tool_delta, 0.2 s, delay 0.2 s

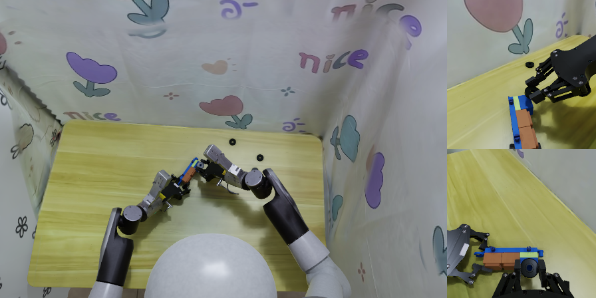R -59 1178 432, -71 54 45, 54 0 84, 25. L -130 1228 387, 57 50 65, 75 0 -66, 28. Camera 1248, 1 92 39, 100 -1 0

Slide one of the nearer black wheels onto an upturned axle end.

R506502510501501499489 L500500500500500500487
